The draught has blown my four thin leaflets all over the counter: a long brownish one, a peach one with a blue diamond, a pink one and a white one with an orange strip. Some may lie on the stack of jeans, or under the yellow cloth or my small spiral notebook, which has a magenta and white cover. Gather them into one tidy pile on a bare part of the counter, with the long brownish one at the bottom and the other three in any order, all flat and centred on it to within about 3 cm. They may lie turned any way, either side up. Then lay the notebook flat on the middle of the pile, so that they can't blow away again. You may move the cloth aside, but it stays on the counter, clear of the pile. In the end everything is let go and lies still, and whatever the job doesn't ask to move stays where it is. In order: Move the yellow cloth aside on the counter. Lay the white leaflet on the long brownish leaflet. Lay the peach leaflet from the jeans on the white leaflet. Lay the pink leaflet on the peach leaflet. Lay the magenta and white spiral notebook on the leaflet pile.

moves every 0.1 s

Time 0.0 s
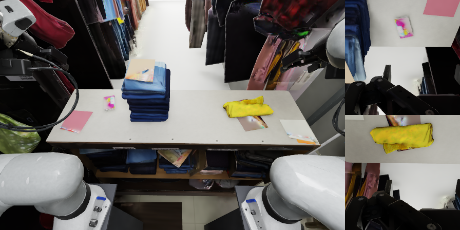C552 R602583362499588547400500499087e586537215 L397581365498588547400498500088e413538215

R501524513495514501500
R503549526491528501500
R504563538488534500500
R504557537490533502500
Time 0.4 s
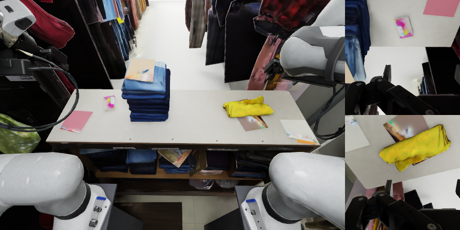C552 R602603372513594532408499538087e580522235 L397581365498588547400498500088e413538215

R502551533491532505500
R502554533491533506500
R503557534492533507500
R503555536492532507500
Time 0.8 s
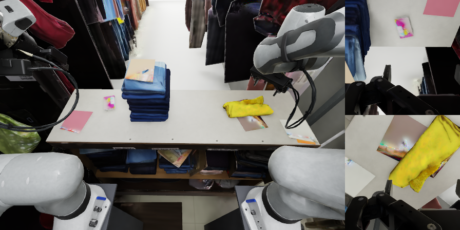C552 R603627385514598512437499578087e581511271 L397581365498588547400498500088e413538215

R502554535494532508500
R502554535495532509500
R503549531497528508500
R502543527498524507500
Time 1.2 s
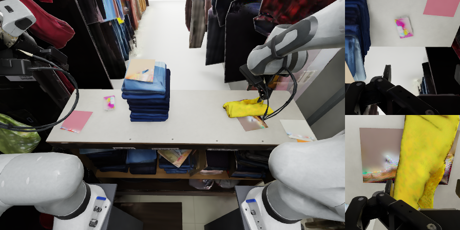C552 R603649398503600501478500598087e593514300 L397581365498588547400498500088e413538215

R500526518499516504500
R500516511499509503500
R500504505500504501500
R500501502
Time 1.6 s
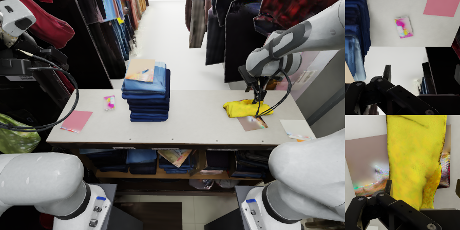C552 R603655401500600500490500600087e598518309 L397581365498588547400498500088e413538215

hold
hold
R500513501
R500527502
R500534503
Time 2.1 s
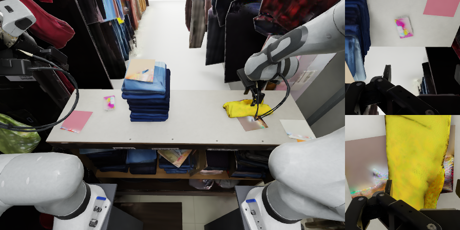C552 R603662402499600500490500599087e600520313 L397581365498588547400498500088e413538215

R501529504
R501520503
R500519501
R501520501
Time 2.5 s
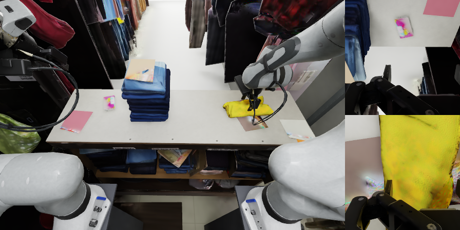C552 R603671402500600500490500599087e602524319 L397581365498588547400498500088e413538215

R501519501
R501513502
R500509501
R500502501500500500478
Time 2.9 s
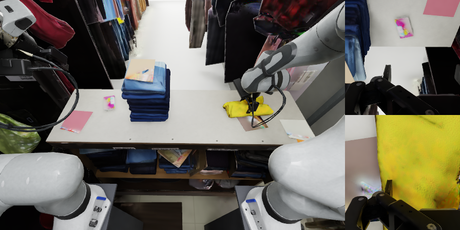C552 R603676402500600500490500599087e603527322 L397581365498588547400498500088e413538215

R500500501500500500478
R500498501500500500460
R500499502500500500468
R499499501500500500460
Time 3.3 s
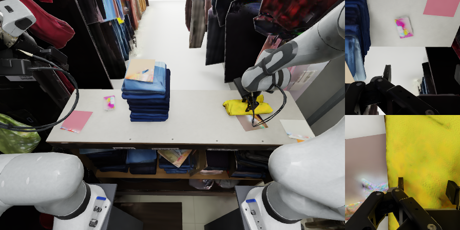C552 R604674402500600500490500599059e603526321 L397581365498588547400498500088e413538215

R499501500500500501463
R498503497500501501460
R498506494499500501460
R499499493498500501461
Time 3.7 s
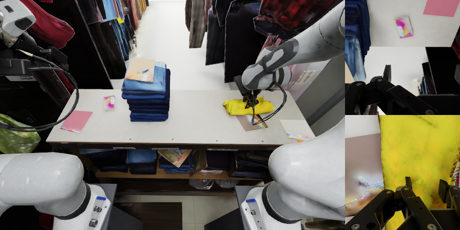C552 R604672404500600501490499600039e602525320 L397581365498588547400498500088e413538215

R499491493498500501461
R499476493498500500461
R499463496500500500466
R499453498500500500471
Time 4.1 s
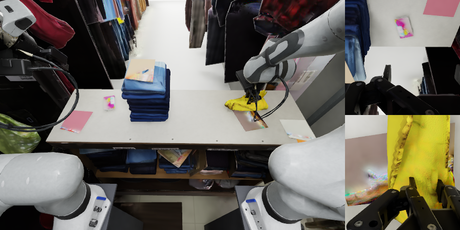C552 R604661403501600500490500600029e599520313 L397581365498588547400498500088e413538215

R499452497499500501471
R500454498499500501471
R500453500
R500453499
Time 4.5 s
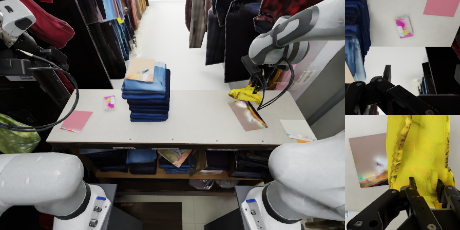C552 R604641403500600500490500600029e594515301 L397581365498588547400498500088e413538215

R499453499
R499473498
R500493499
R500506500
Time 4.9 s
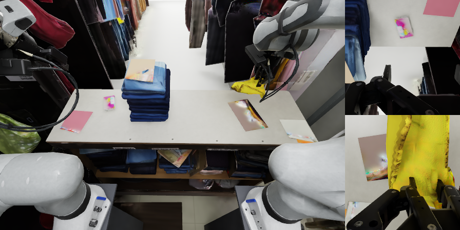C552 R603631402500600500490500600029e591513296 L397581365498588547400498500088e413538215

R501502501
hold
hold
hold
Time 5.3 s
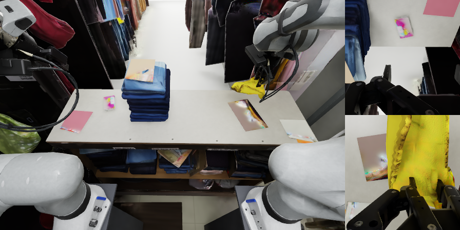C552 R603631402500600500490500600029e591513296 L397581365498588547400498500088e413538215

hold
hold
R473503505500493500490
R445506509500486500490
R428508513500484500490
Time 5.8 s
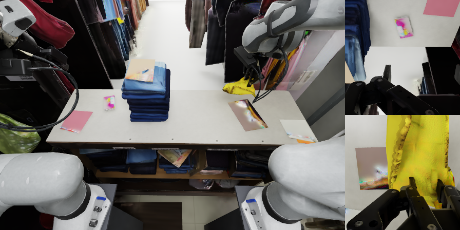C552 R588632404499600499476500597029e589513298 L397581365498588547400498500088e413538215

R437508513500485499490
R442508513500486500490
R437508513500485500490
R438509512501485500490
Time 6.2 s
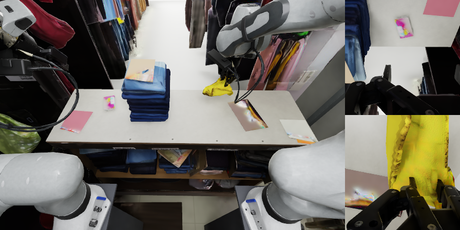C552 R561635408500600500454500589029e587516305 L397581365498588547400498500088e413538215

R441512512500486500490
R451521511500488500490
R458527511500490500490
R470537508501493500490
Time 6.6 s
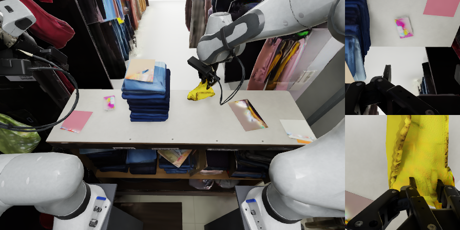C552 R541645411500600499439500579029e585522316 L397581365498588547400498500088e413538215

R477542507501495500490
R485544505500497500490
R489542505500498500490
R494534504
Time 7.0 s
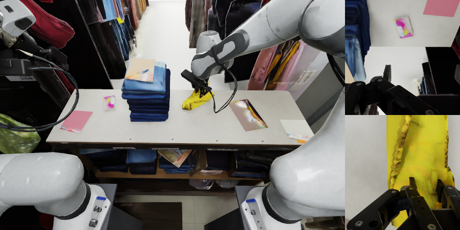C552 R535662412499600499435500576029e583529327 L397581365498588547400498500088e413538215

R496529503
R498519502
R499512502
R500505501
